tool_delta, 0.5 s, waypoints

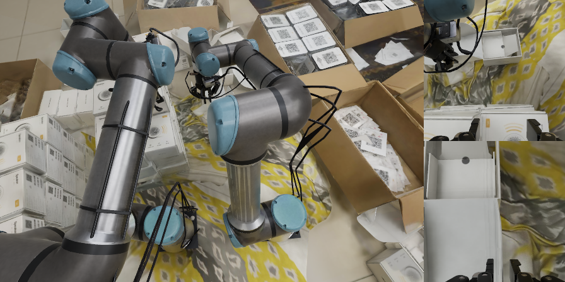R -41 843 655, 7 98 -18, -95 0 -32, 21. L -183 563 468, 25 97 6, 24 0 -97, 56. Camera 973, -2 89 46, 100 2 0

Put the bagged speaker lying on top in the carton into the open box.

R500500449500500500515 L500500500500500500499
